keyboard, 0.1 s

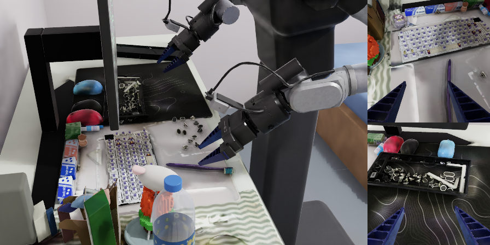R -77 591 1416, -77 59 -23, -29 -1 96, 83. L 42 604 889, -80 59 2, 3 1 100, 71. Camera 688, 0 50 87, 100 0 0

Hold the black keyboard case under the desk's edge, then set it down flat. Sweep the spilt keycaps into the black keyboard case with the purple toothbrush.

R> a3 w10 x7 L> f3 w3 x12
